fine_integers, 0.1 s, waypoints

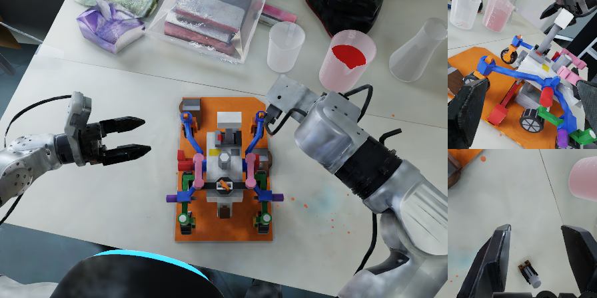R 381 -164 148, 47 -8 -88, 77 -44 45, 41. L 297 136 155, 41 -90 -15, -78 -43 46, 73. Camera 83 -44 682, 37 6 -93, 16 -99 0
38065,-16432,14776,23674,14326,5287,4094,29740,13555,15499,17531,-5971,11013,7324

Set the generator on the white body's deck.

37865,-21568,12607,25006,8342,10294,4156,29705,13505,15508,17476,-5925,11056,7446
